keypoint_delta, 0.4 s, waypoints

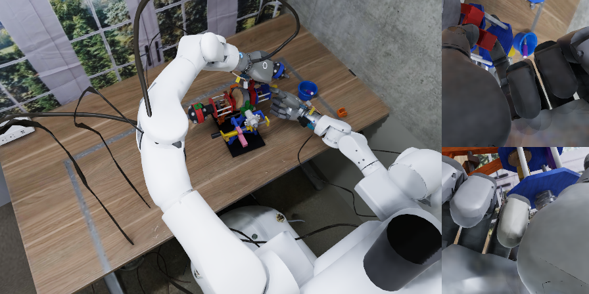R 162 897 733, -94 -35 0, 27 -73 -62, 82, tips -71 -108 237, -70 -206 237, -24 -130 145, -1 -129 144, 15 -131 138. L 105 834 720, -19 87 46, 91 -1 40, 11, tips -51 158 218, -52 179 219, -26 152 124, -7 162 127, 13 158 114. Camera 1093, 0 87 50, 100 0 0

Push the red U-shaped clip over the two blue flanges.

R500500500499503503501497497t500500500i500500500r500500500l500500500 L501504501490499495510499504t500499500m500500500
